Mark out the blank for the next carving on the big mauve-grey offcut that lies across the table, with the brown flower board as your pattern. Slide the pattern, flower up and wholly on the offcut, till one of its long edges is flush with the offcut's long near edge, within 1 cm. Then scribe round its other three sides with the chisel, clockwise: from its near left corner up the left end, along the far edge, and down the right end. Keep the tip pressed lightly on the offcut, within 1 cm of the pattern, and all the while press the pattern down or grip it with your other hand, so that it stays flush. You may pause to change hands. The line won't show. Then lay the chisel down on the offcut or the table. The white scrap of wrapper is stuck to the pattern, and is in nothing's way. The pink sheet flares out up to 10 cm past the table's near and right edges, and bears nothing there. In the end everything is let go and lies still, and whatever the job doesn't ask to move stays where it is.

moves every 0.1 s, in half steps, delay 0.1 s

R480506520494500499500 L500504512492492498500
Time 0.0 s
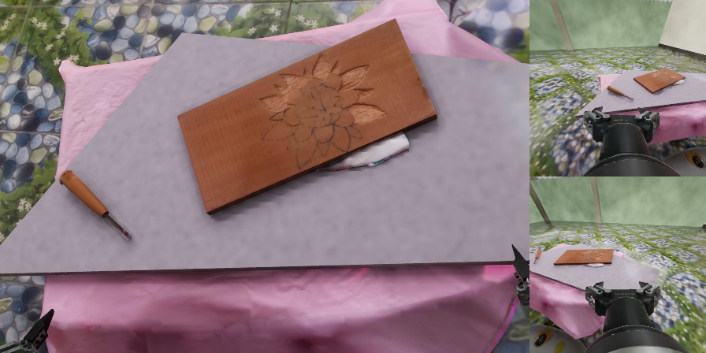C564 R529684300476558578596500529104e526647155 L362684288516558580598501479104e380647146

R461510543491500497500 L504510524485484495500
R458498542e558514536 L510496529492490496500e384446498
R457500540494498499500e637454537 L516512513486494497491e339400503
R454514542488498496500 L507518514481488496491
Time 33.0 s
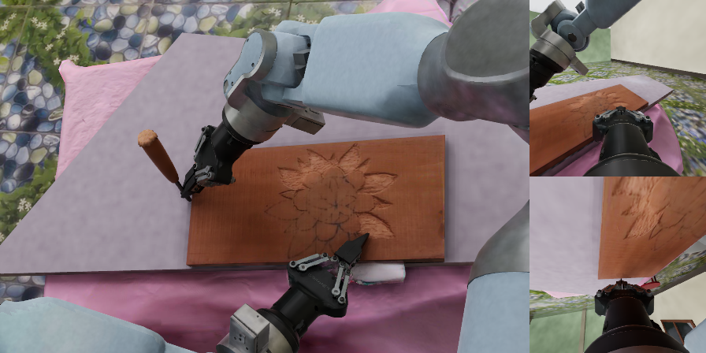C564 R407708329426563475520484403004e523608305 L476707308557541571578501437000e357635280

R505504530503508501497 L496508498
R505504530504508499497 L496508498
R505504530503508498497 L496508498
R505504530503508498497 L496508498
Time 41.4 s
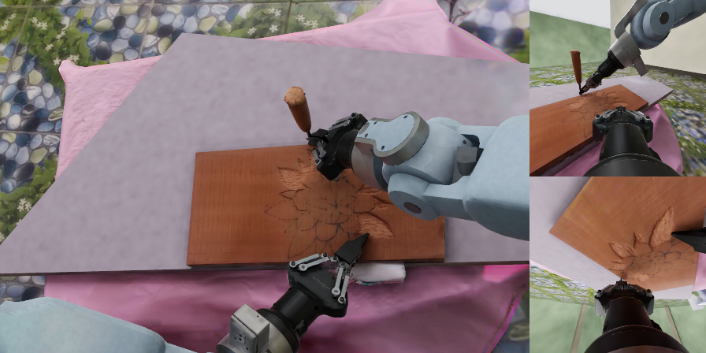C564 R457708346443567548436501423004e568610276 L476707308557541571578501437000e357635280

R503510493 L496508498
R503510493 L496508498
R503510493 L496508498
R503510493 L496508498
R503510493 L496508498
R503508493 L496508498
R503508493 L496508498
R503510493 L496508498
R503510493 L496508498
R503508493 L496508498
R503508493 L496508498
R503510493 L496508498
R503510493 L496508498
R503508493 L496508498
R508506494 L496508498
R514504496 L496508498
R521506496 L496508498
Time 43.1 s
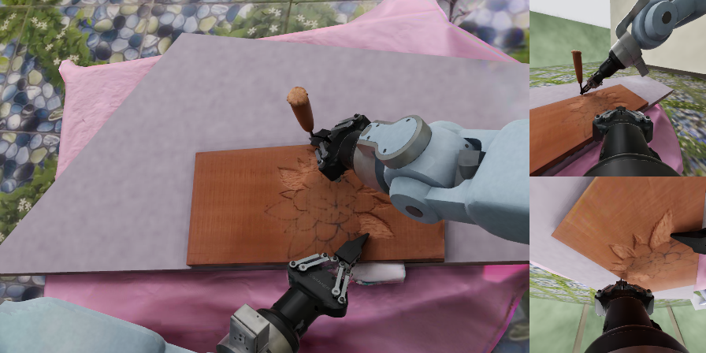C564 R458708346443566549435500424004e569609275 L476707308557541571578501437000e357635280

R526506495496500498498 L496508498
R528506496495502496498 L496508498
R528506498497502495498 L496508498
R528506498 L496508498
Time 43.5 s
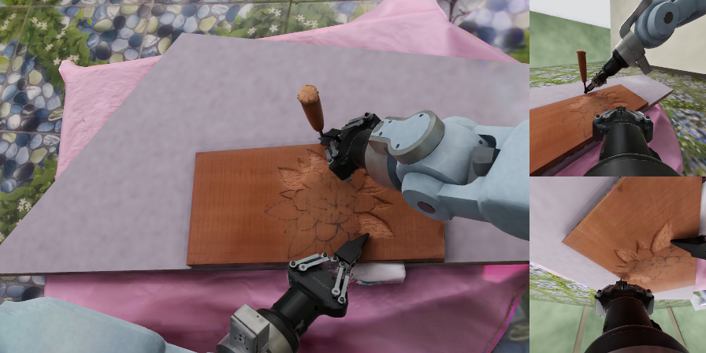C564 R461708346444568548435500424004e571608273 L476707308557541571578501437000e357635280

R528506496496500498498 L496508498
R529506497495502496498 L496508498
R529506500497502495498 L496508498
R531506499 L496508498
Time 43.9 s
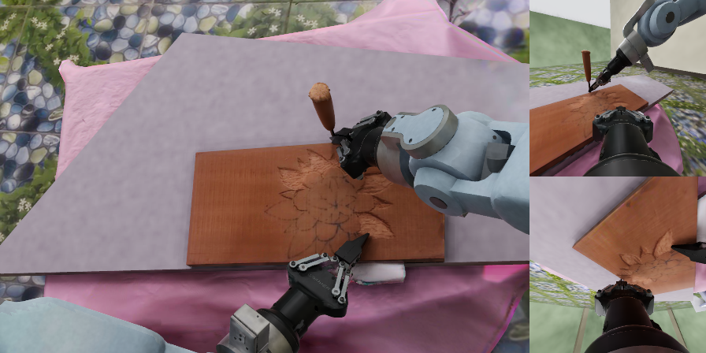C564 R466708346445569547435500424004e573607271 L476707308557541571578501437000e357635280

R529506497498502497498 L496508498
R529506497 L496508498
R528506496 L496508498
R529506497 L496508498
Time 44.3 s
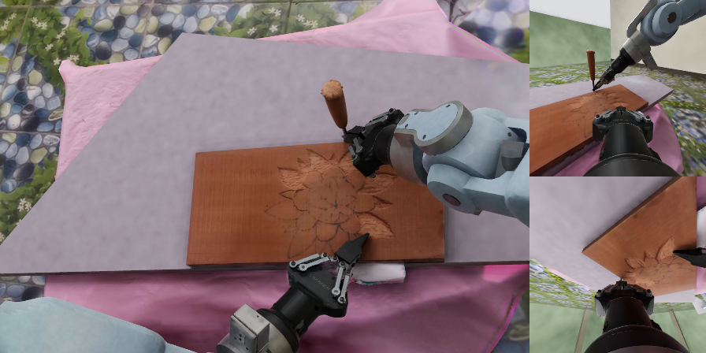C564 R470708346446570547435500424004e574605269 L476707308557541571578501437000e357635280

R529506497 L496508498
R529506497 L496508498
R531506499 L496508498
R531506499 L496508498
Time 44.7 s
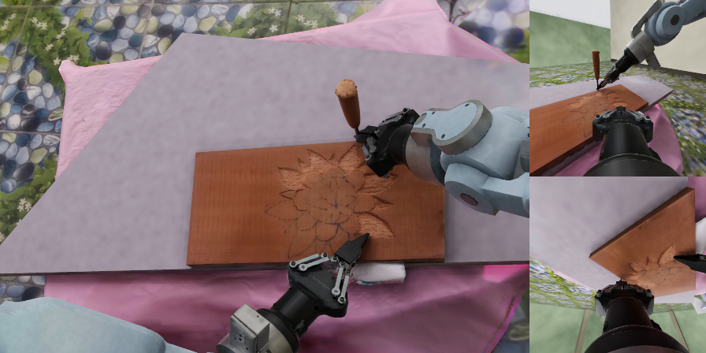C564 R474708345446570546435500424004e576604266 L476707308557541571578501437000e357635280

R531506499 L496508498
R532506501 L496508498
R532506501498502497498e511504481 L496508498
R532506501e510504479 L496508498
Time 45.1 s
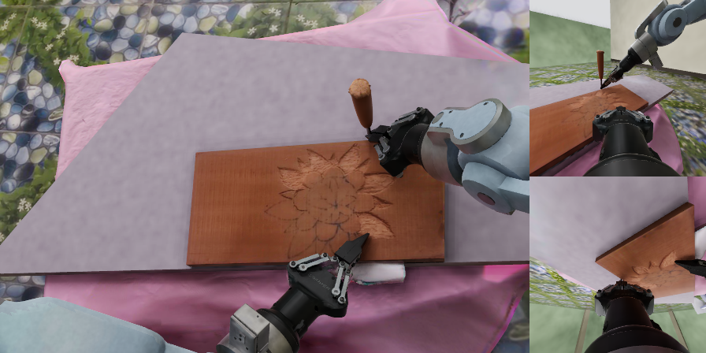C564 R479708345446571546435500424004e578604263 L476707308557541571578501437000e357635280

R531504499 L496508498
R531506499 L496508498
R529506500 L496508498
R529506500 L496508498
